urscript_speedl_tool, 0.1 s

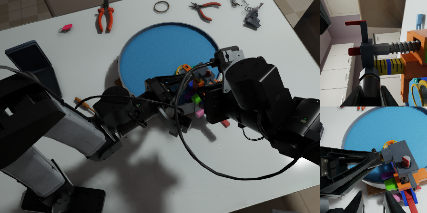R 60 532 318, -47 58 67, 88 26 40, 22. L 15 572 369, 81 2 59, -7 100 6, 20. Camera 737, -6 88 47, 100 7 0

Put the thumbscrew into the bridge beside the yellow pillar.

speedl(in_tool([0.000, 0.000, 0.000, 0.00, 0.00, 0.00]), a=5) # right
rq_move(199) # right
speedl(in_tool([0.008, -0.001, 0.002, 0.00, 0.00, 0.70]), a=5) # left
rq_move(220) # left
